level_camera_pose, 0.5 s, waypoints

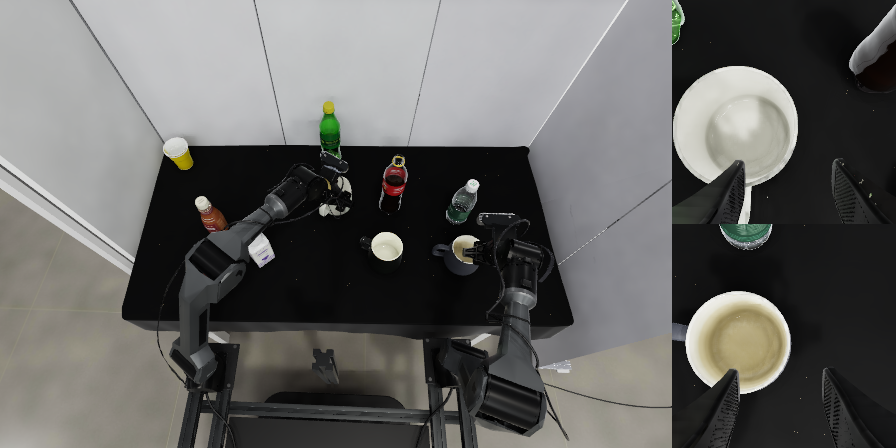R 353 828 359, 12 89 44, 99 -9 -8, 45. L -11 860 540, 33 87 37, 82 -7 -57, 48. Camera 977, -2 88 47, 100 2 0
R588707340512589544599491492045 L497715385533587537582493443048

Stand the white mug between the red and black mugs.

R589704341514587547599489491046 L496717384531588535582494443048
